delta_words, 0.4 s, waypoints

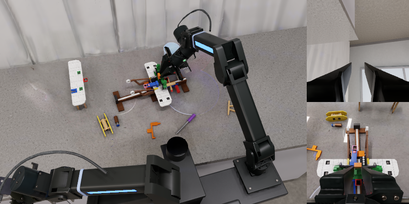R 32 1025 765, -62 77 -18, -30 -1 95, 16. L -400 886 219, -76 65 2, -4 -1 -100, 23. Camera 1146, 0 85 52, 100 0 0

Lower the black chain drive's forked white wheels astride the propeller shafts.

R down 1 tipaway 1 open 13 L down 2 away 11 cw 3 close 1
